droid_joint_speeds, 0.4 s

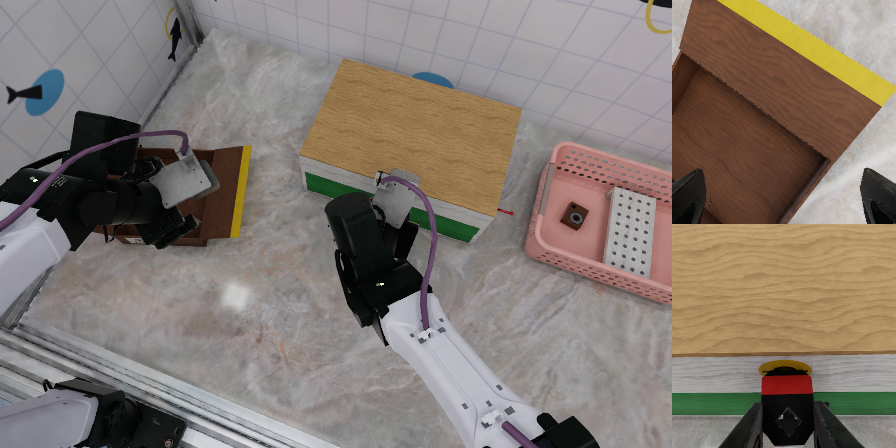R joints 48 122 86 -5 36 30, 452 28 119, 84 4 -54, 2 -100 -4, 23. L joints 7 80 58 -42 7 47, 328 331 140, 45 -6 -89, -58 -77 -25, 72. Camera 144 0 753, 36 14 -92, 35 -94 0

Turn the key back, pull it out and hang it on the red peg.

[0.00, 0.00, -0.01, 0.02, 0.00, -0.03, 0.91, 0.00, 0.00, 0.00, 0.00, 0.00, 0.00, 0.22]
